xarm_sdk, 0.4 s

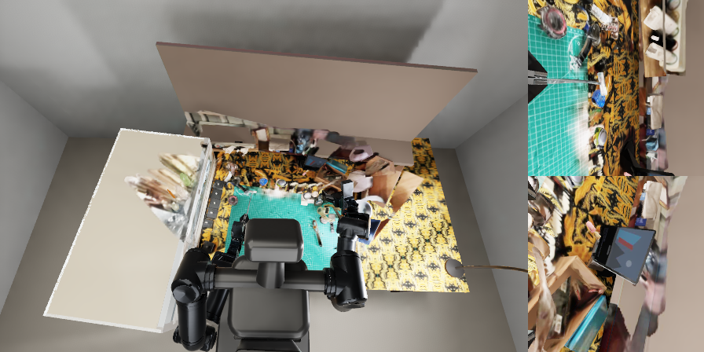R 461 -317 157, 78 24 -58, 28 -96 -2, 107. L 311 113 101, 89 -18 -41, -19 -98 1, 1. Camera -46 25 1405, 41 0 -91, 3 -100 1
right.set_servo_cartesian([460.9, -317.3, 156.6, -178.0, -54.5, 14.8])
right.set_gripper_position(850)
left.set_servo_cartesian([311.5, 113.3, 101.1, 178.7, -65.7, -10.0])
left.set_gripper_position(12)

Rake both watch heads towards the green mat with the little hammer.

left.set_servo_cartesian([251.1, 142.6, 71.5, 179.2, -67.3, -6.0])
left.set_gripper_position(0)
